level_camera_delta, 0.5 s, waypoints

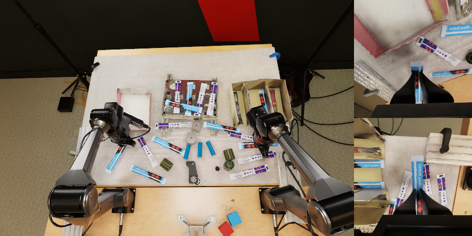R 260 877 240, 18 98 0, 5 -1 -100, 8. L -296 876 253, -4 99 -10, 89 -1 -46, 8. Camera 955, -8 92 38, 100 8 0

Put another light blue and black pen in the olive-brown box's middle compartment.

R506454565503436502492 L615471529499441502492
